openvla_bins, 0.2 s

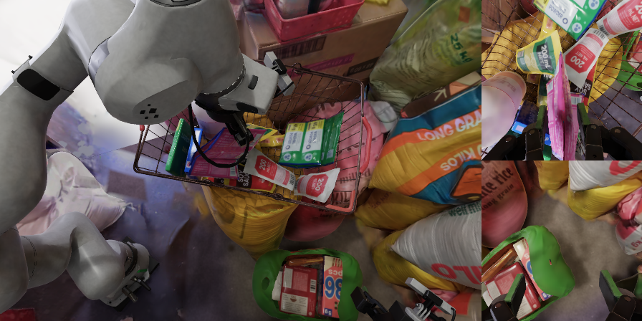R 330 337 633, 29 4 96, 79 55 -26, 90. L -7 -62 570, 15 31 94, 44 83 -34, 41. Camera 1122, 0 -42 -91

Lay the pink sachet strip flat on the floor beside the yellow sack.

128 128 128 128 128 128 254 128 128 128 128 128 128 1
